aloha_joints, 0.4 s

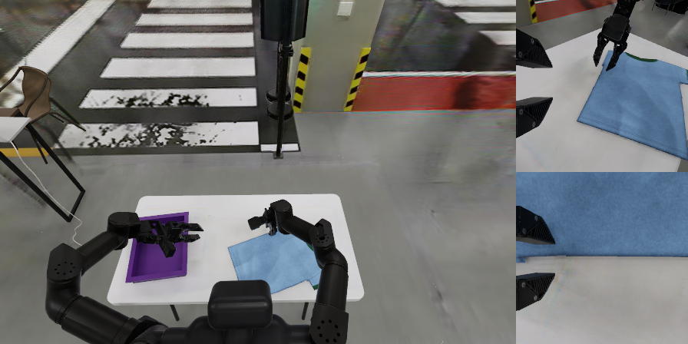R joints -81 -21 107 -60 -9 18 53, 588 -132 35, 16 6 -98, 92 35 17, 35. L joints 60 115 38 -92 1 -39 -12, 475 199 225, 30 -72 -63, -47 46 -75, 35. Camera -105 -48 1313, 65 -2 -76, -2 -100 0
[1.050, 1.999, 0.663, -1.604, 0.022, -0.688, -0.213, 0.34, -1.406, -0.368, 1.860, -1.043, -0.150, 0.307, 0.931, 0.34]

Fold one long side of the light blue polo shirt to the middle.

[1.050, 1.999, 0.663, -1.604, 0.022, -0.688, -0.213, 0.35, -1.391, -0.367, 1.863, -1.018, -0.146, 0.288, 0.915, 0.35]
